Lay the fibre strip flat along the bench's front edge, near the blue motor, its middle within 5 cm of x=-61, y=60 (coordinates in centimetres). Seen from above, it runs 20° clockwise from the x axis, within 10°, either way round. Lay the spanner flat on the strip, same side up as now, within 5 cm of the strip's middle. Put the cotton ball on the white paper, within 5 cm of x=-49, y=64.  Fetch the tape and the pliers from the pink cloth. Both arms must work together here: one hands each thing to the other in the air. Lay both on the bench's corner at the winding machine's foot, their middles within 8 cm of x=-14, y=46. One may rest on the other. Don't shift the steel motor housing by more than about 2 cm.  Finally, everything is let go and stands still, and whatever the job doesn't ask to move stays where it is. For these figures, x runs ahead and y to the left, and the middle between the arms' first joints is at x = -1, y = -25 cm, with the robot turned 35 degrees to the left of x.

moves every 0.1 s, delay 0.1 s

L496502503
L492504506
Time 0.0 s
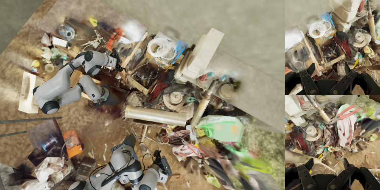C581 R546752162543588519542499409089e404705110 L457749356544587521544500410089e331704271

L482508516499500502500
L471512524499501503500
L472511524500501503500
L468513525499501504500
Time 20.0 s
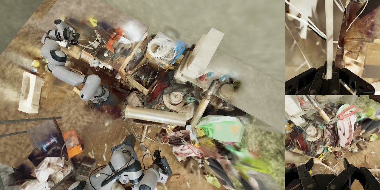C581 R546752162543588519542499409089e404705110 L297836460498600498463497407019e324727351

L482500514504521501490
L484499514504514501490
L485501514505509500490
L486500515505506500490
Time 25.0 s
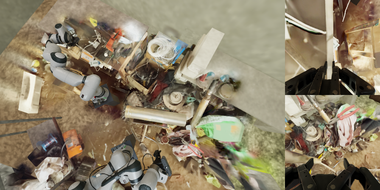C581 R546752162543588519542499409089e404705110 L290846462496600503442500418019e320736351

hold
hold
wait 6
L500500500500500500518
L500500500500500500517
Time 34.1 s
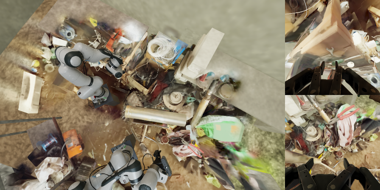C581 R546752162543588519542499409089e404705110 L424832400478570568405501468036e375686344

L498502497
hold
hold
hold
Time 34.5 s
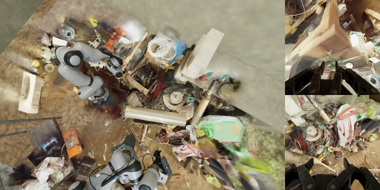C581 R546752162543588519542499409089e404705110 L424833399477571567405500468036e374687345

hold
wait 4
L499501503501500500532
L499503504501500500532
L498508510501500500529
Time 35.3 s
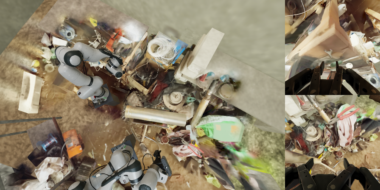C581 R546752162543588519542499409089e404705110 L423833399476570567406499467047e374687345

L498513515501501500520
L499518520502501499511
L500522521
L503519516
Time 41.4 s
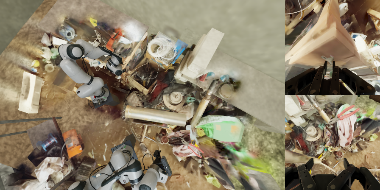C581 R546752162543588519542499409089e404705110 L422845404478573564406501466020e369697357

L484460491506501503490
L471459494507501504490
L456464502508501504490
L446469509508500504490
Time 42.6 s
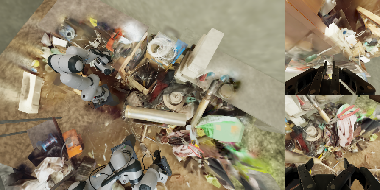C581 R546752162543588519542499409089e404705110 L390832405471571564409499459020e376679328

L473491536504499501490
L472492537503499501490
L467492541503499501490
L475493536
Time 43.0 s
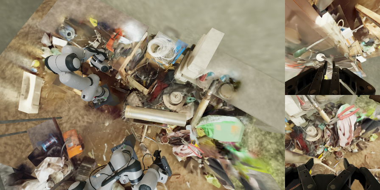C581 R546752162543588519542499409089e404705110 L380831411467570563411499454020e371680329

L474494537502500500490
L471494538502499500490
L465493542503498501490
L472493537503500501490
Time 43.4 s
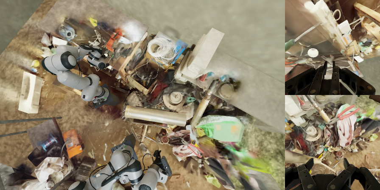C581 R546752162543588519542499409089e404705110 L370831417465571561413499450020e363682330

L471494537503500501490
L469494539502499501490
L463493542503499501490e461518505
L471493537e466516504
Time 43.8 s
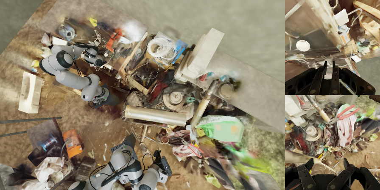C581 R546752162543588519542499409089e404705110 L361830423462571559416500446020e356685331

L469495537502499501490
L466495538502499501490
L461494542502498502490
L469494537502498502490
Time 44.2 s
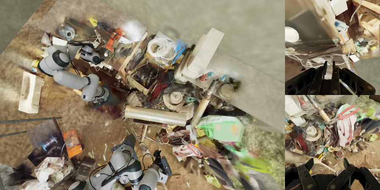C581 R546752162543588519542499409089e404705110 L350830430460571558418500443020e348689332

L467495537502498502490
L466496537502497502490
L460495539501497502490
L469495534501498502490e476519505
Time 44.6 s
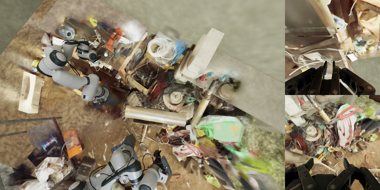C581 R546752162543588519542499409089e404705110 L342830436458571556420500440020e343692333

L467496534501498502490e475520505
L464497534502497502490
L456497535502496502490
L463497530502497503490
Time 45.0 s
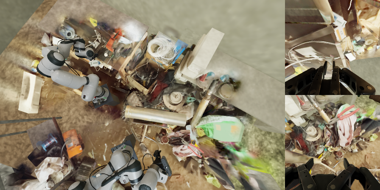C581 R546752162543588519542499409089e404705110 L332830441456572555422501437020e338696334

L461498530501497503490
L460499530501498502490
L454498533502497503490
L462497529502498503490
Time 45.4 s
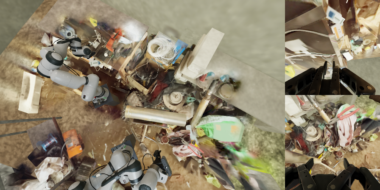C581 R546752162543588519542499409089e404705110 L322831446454571553425501434020e333701334

L461498530502498503490
L460498531502498503490
L454498533502497503490e480527507
L464497529501498503490e484523506
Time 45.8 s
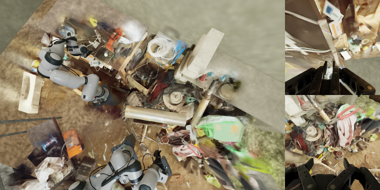C581 R546752162543588519542499409089e404705110 L311833450452571551428501431020e328705335

L465501529501498503490
L466503528501498503490
L467503526502498503490
L472507524501498503490
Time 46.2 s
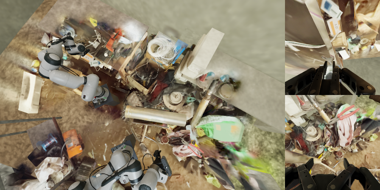C581 R546752162543588519542499409089e404705110 L301835454450571550430501429020e324712336

L479510522501499503490
L485509520501500504490
L489508519502500504490
L490504519502501505490
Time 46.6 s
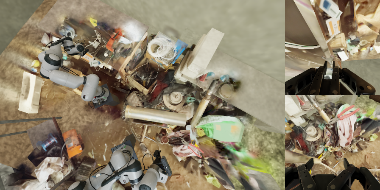C581 R546752162543588519542499409089e404705110 L298840455451572548431502427020e321716337

L490501519502501506490
L489499518502501507490
L489496518503501507490
L489495518503501507490
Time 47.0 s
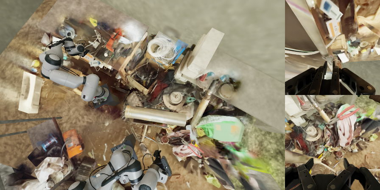C581 R546752162543588519542499409089e404705110 L298844455452573548431502427020e320719338

L489498517503501507490
L490498516502500506490
L490499515502500506490
L490499515502499506490
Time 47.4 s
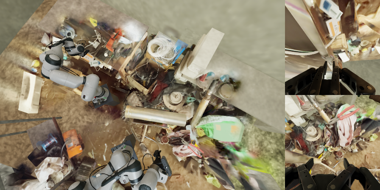C581 R546752162543588519542499409089e404705110 L298844456451572549430502428020e319720338

L490499515502499506490
L490499515502499506490
L490499515502499505490
L492499513502499504490
L493499510502499504490
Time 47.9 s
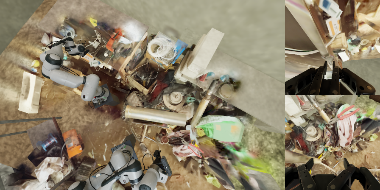C581 R546752162543588519542499409089e404705110 L297844457450571549430501428020e319721339

L493499509502499504490
L494499507502499503490
L496499505
L497499503
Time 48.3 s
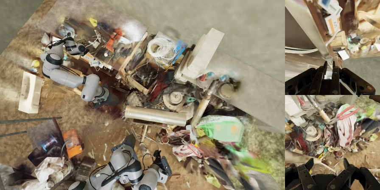C581 R546752162543588519542499409089e404705110 L296844459448569550431500428020e319722340

hold
hold
hold
hold
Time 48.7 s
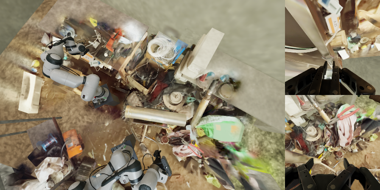C581 R546752162543588519542499409089e404705110 L295844460448569550431500428020e319722341

L500500499
L501500500
L502500501
L502501502
L503501502
L503502503
L503502503
L503502503
L503502502
L503502502
L503502501
L503502501
L503502501
L503502501
L503502501
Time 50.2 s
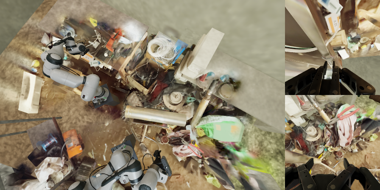C581 R546752162543588519542499409089e404705110 L295844461447568550431500427020e320723341

L503502501
L503502500
L503502500
L503502500
L504502501
L504502501
L505502502
L506502503
L506503503
L506503503
L506503502
L505503501
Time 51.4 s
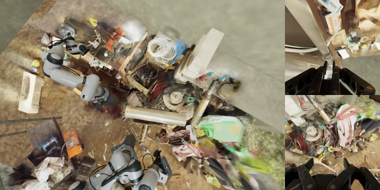C581 R546752162543588519542499409089e404705110 L295844461447568550431500428020e320723342

L505503501
L505503500
L505503500
L505503500
L505503500
L505503500
L505503500
L505503500
L505503500
L505503500
L505503500
L504502500
L504501500
L502500499500500500490
L501499498
L501498498
L500497498
L500497498
L500497498
L500497498
L500497498
L500497498
L500497498
L500497498
L500497498
L500498498
L500498498
L500498498
L500498498
L500498498
L500498498500500500526
L500498498500500500526
L500498498500500500526
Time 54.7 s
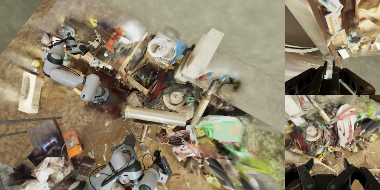C581 R546752162543588519542499409089e404705110 L296844461447568550431500427024e320723342

L499497499500500501517
L499495500500500501509
L499495501
L499496501
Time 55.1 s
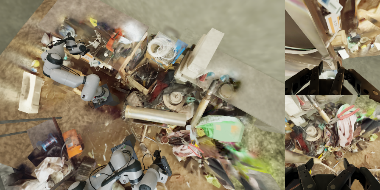C581 R546752162543588519542499409089e404705110 L296844461447568550431499427046e320723341

L500497501
hold
hold
hold
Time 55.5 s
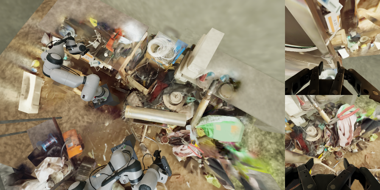C581 R546752162543588519542499409089e404705110 L295843461446568550431499428046e320722341

hold
R502500500500498500500
R504500500500496500500 L500500500
R511501501499491501500 L500496500
R517501502498486501500 L500492500
R525501504497480502500 L500485500
R532501506497476503500 L499478499
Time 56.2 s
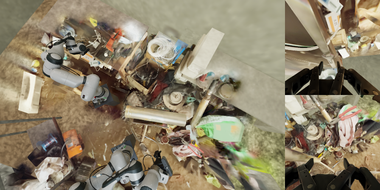C581 R548752162541588522550499414089e408702108 L296842461446568551431499428046e321721341

R536501507496473503500 L503473497499499499500
R539501507496472503500 L506470494497500498500
R541501506495472503500 L514472491495501496500
R541502505494472503500 L520475488493501494500
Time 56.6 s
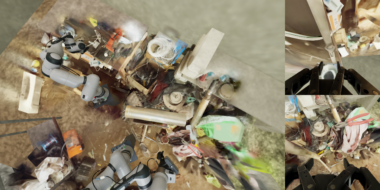C581 R554753163533590529569498427089e419695104 L297835462446568549433500426046e322717340

R539502505494472503500 L529481485491501491500
R537502504494472503500 L536487483489501489500
R536501504494472504500 L541491482488501487500
R535500504495472504500 L543494481488501486500e506485489
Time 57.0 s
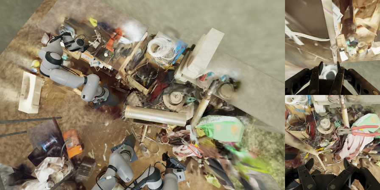C581 R566753164522592533587496451089e437687103 L307830458453578541435500424046e326710338

R535500506495472504500 L544495482488501486500e503489488
R536500506496472504500 L544496481488501486500
R536500507496472504500 L542497481488501486500
R536500506496472504500 L542497481488500486500
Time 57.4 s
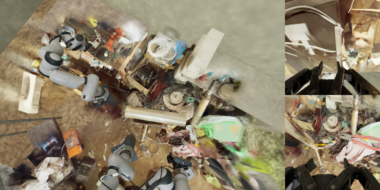C581 R574754165511594534597498476089e452682107 L321829453466589531436502423046e328706336

R536499506495472504500 L542496482488500487500
R537499506495472503500 L542495482488500487500
R537499506495472503500 L542495483488500486500
R538499505494472503500 L542495484488500486500
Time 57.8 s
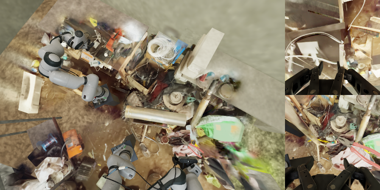C581 R582755166500594533600500500089e465679115 L334829448476595521437501422046e329705335

R538499505494472502500 L541495485488500485500
R539498504493473502500 L542496486488500485500
R540498504492472501500 L544497488489500484500
R542499503491472501500 L545498489489500483500e481522502
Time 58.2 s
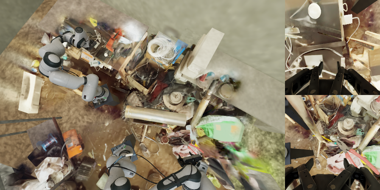C581 R591754167488594531596503529089e480679137 L348827441489599506440498420046e329705335

R542502502490472501500 L546498490489500482500e479526503
R542506500490472502500 L546497491489499481500
R540507500492472502500 L545497494490499480500
R537505500494474503500 L542497496491499481500
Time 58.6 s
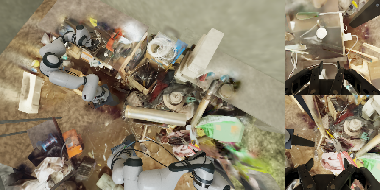C581 R599754168482596520586506551089e493684157 L360826436501600495441497420046e327707336

R530501500496480502500 L532497500493499484500
R527498500497482502500 L528497502494499486500
R524497501498483501500 L524497503495500488500
R522496503498484501500 L523497504495500489500
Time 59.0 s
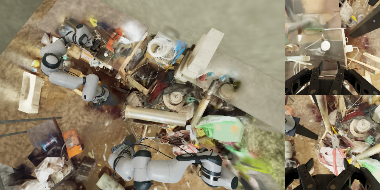C581 R607756168476596511573511567089e505694163 L370826432513598487442498419046e325711337

R519496503499486501500 L520497506496500490500
R517497503499488501500 L517497507497500491500
R516497503499489501500 L514497508497500492500
R515498503500490501500 L513496508498501493500
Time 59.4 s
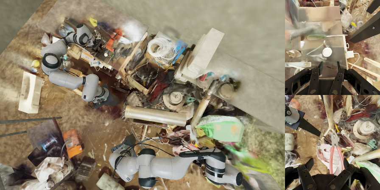C581 R612756168474596505563513576089e513700164 L376826431520596483443497418046e323713338

R515498503500490501500 L512496508498501493500
R513498503500492501500 L511496509498501494500
R512498502500493501500 L509497509498500494500
R511498503500493501500 L509497509498500494500
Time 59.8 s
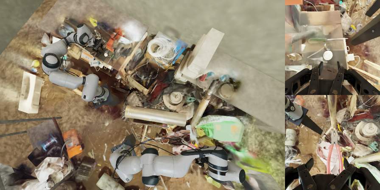C581 R614756168473596502558515580089e517704163 L378826430522596481443497418046e323714339

R508498503501495500500 L507497510499500494500
R506498503501496500500 L505498510500500495500
R504497503 L503498511500501495500
R503496503 L502498511500501496500
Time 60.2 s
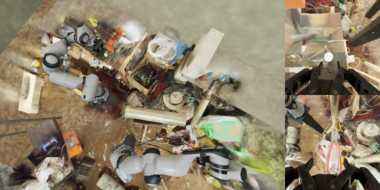C581 R616756168472596500554516583089e521707162 L380826429524595480443497418046e323715339

R502496503 L502497511500501496500
R502498502 L502497511500501496500
R501499501 L502498509500500496500
L502499506
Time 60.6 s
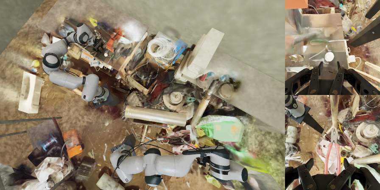C581 R617755169472596501553515583089e522708161 L380825431526594480442498418046e322717340

L502500503
hold
hold
hold
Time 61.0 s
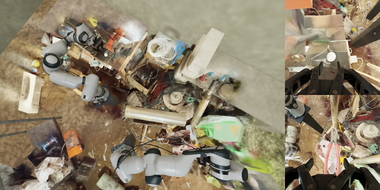C581 R617755169472596501553515584089e522709161 L380825432528594480443500418046e322718340

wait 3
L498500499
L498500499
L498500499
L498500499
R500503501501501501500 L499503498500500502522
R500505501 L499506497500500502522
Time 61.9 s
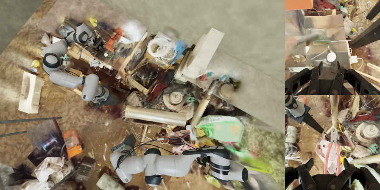C581 R617755169472596501553515584089e522709161 L381825432528594480443500418047e321719341

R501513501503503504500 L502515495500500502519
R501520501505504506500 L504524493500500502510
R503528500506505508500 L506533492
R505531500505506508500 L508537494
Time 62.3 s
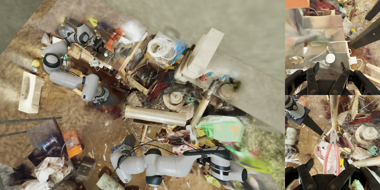C581 R616759170468595505553513584089e524710160 L381828430528593478442498419068e322719341

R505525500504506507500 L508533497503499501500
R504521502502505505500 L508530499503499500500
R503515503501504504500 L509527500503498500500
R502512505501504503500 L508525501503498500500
